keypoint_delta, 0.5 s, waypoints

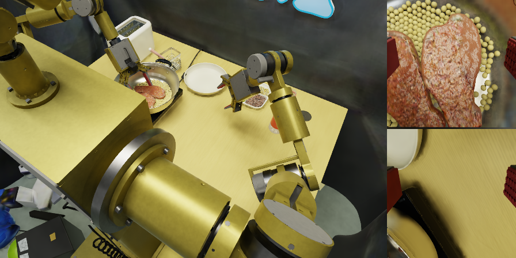R 117 732 680, -34 84 42, 33 52 -79, 77. L -207 734 720, 39 84 -37, -69 0 -73, 79. Camera 863, 0 81 58, 100 0 0

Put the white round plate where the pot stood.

R501503499496497502500502496 L493471506498501497504501504
